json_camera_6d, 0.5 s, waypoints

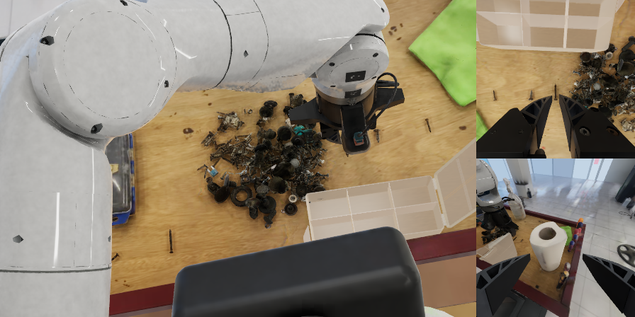R 453 -60 650, -31 -39 87, 84 -53 7, 89. L 154 -33 908, 16 39 91, -98 20 9, 22. Camera 869, -16 -40 -90
{"right": {"position": [0.453, -0.060, 0.650], "rotation": [-0.435, -0.751, -0.496, 0.844, -0.532, 0.065], "gripper": 0.089}, "left": {"position": [0.154, -0.033, 0.908], "rotation": [0.144, 0.898, -0.416, -0.976, 0.197, 0.088], "gripper": 0.022}}

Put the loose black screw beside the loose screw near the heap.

{"right": {"position": [0.453, -0.060, 0.650], "rotation": [-0.435, -0.751, -0.496, 0.844, -0.532, 0.065], "gripper": 0.089}, "left": {"position": [0.149, -0.044, 0.882], "rotation": [0.133, 0.900, -0.416, -0.978, 0.187, 0.092], "gripper": 0.023}}
